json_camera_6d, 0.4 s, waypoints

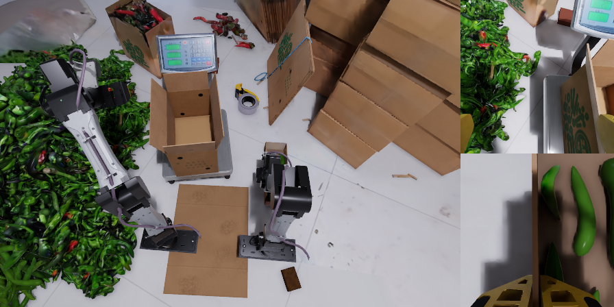R 161 84 1111, 2 -11 99, 100 6 -2, 3. L -381 -185 764, 0 -35 94, 98 -16 -6, 94. Camera 1073, 2 -46 -89
{"right": {"position": [0.161, 0.084, 1.111], "rotation": [0.054, -0.993, -0.109, 0.998, 0.055, -0.015], "gripper": 0.003}, "left": {"position": [-0.381, -0.185, 0.764], "rotation": [-0.174, -0.924, -0.341, 0.985, -0.163, -0.061], "gripper": 0.094}}

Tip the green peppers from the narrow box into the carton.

{"right": {"position": [0.167, 0.059, 1.058], "rotation": [0.078, -0.992, -0.104, 0.997, 0.075, 0.031], "gripper": 0.000}, "left": {"position": [-0.381, -0.185, 0.764], "rotation": [-0.175, -0.923, -0.342, 0.985, -0.164, -0.061], "gripper": 0.094}}
